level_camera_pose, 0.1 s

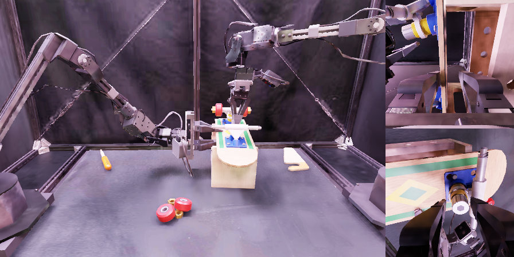R 126 218 670, -2 97 -26, -7 -26 -96, 30. L 83 286 727, 100 1 -5, -1 100 1, 27. Camera 409, 0 34 94, 100 0 0
R531555418498597474493474404030 L521572432600501495499600501027

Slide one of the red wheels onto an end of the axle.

R531552418496597475495475403030 L521569432600499495501600501030
